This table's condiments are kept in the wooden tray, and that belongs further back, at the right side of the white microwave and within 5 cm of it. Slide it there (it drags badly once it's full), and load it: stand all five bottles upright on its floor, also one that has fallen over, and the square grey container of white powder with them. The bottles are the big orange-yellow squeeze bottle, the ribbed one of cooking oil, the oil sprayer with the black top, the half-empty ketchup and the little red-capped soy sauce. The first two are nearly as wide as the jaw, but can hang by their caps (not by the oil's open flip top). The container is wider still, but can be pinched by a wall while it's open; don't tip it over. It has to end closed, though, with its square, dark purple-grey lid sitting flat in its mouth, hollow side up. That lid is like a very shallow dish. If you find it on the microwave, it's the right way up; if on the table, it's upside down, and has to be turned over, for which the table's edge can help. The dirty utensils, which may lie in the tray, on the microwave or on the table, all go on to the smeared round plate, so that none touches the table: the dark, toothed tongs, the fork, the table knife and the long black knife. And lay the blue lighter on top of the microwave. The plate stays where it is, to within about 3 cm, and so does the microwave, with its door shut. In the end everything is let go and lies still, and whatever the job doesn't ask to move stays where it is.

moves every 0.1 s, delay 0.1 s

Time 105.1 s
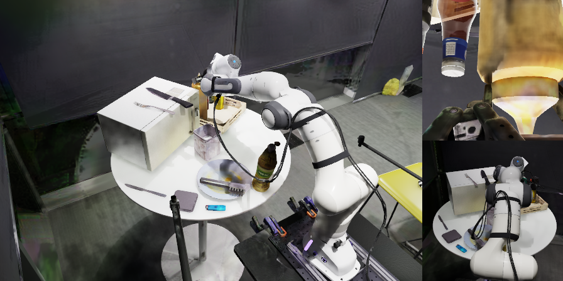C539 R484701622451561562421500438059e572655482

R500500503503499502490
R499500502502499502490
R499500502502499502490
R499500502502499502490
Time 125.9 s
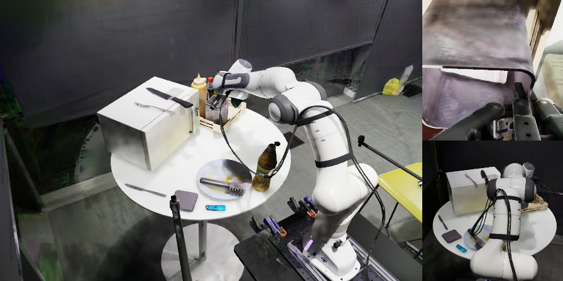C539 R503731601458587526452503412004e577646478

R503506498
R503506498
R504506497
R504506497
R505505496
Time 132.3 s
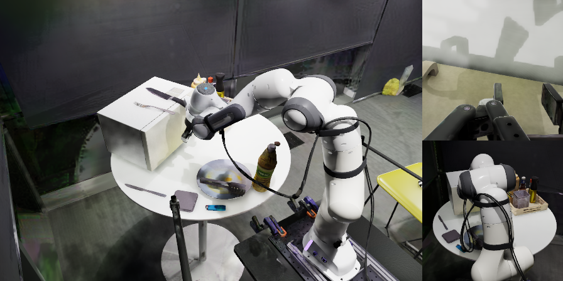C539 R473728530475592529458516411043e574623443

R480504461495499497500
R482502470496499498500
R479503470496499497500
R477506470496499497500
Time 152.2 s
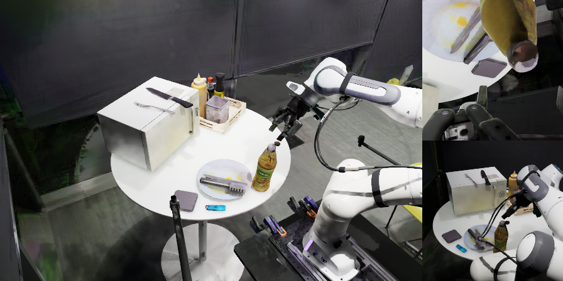C539 R564690487443579476529491405069e668635402

R511509499503498503500
R511511498504498504500
R511511498504499505500
R511511499504500506500
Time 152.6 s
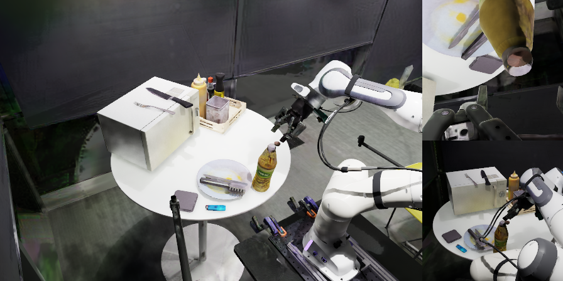C539 R566691486440576476532495405069e671639399

R508509502504501505500
R505508504503501503500
R503506505
R502506506
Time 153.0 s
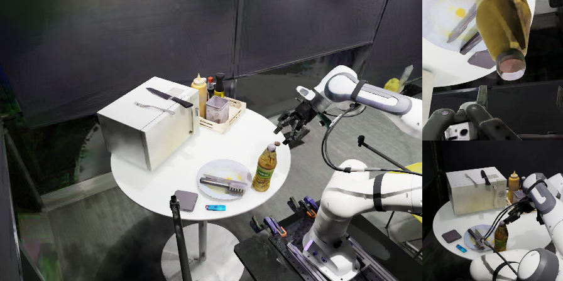C539 R568692484436573476534499406069e673643396

R502506508
R502506508
R502505506
R501504504
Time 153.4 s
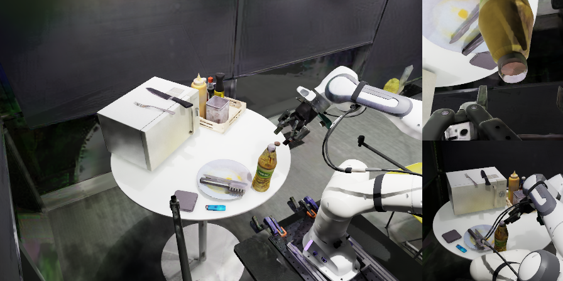C539 R568692485436574478533501406069e673643396

R500502502
R499500501
hold
R498499500
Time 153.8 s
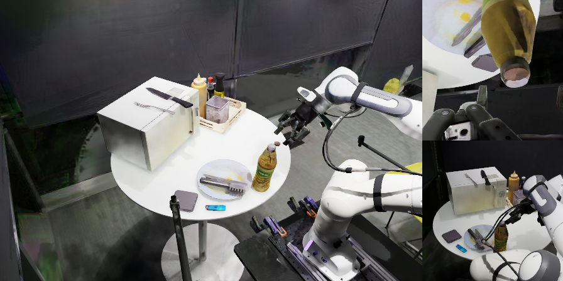C539 R569693486436574479533501406069e674644396

hold
hold
hold
hold
hold
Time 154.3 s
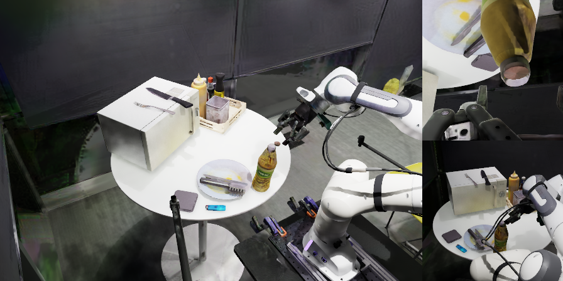C539 R568693485436574478533500405069e674644397

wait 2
R496504500500495499500
R491510499500489499500
R486515498500489500500
R484520498500490500500
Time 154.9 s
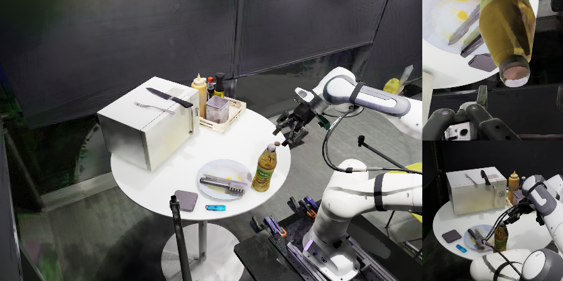C539 R566694485437574476536500407069e674643399

R486519498500494499500
R489518498501496499500
R491517497
R492517496
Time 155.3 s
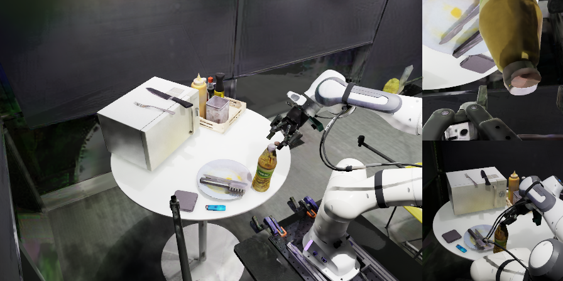C539 R562699484439574472541499409069e674641405

R494513496
R496509497
R498506498
R499504499
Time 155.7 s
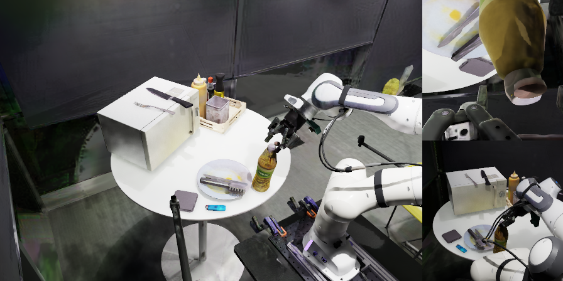C539 R560701483440575472542499409069e674640406

R499503499500499501460
R500502499500500501460
R500501499499500501460
R500500499499500501460
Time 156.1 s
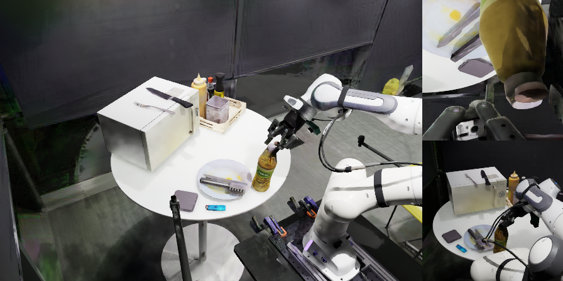C539 R560702483440575472543500410051e673639406

R500499500499501501460
R501499500500501500463
R501499500500501500464
R501499500500500500464
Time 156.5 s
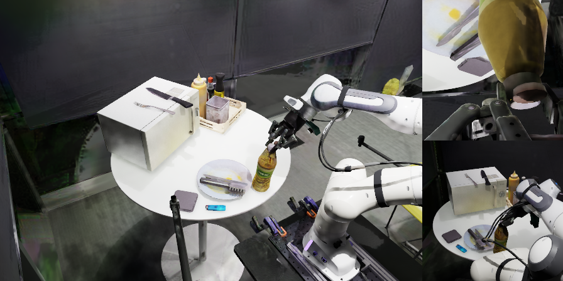C539 R560703483439574471543500410037e673639406

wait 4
R500494499
R500489499
R500481499
R500473500
